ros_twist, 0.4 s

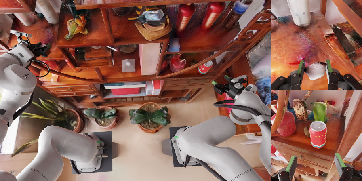R 338 -530 139, 83 30 -47, 34 -94 0, 83. L 492 451 377, 77 -23 -59, -28 -96 1, 50. Camera -38 1 1122, 32 -1 -95, -6 -100 -1

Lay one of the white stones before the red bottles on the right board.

right_twist: {linear: {x: 0.000, y: 0.000, z: 0.000}, angular: {x: 0.00, y: 0.00, z: 0.00}}
right_gripper: {position: 0.082}
left_twist: {linear: {x: -0.178, y: -0.096, z: 0.040}, angular: {x: 0.05, y: 0.17, z: -0.12}}
left_gripper: {position: 0.010}
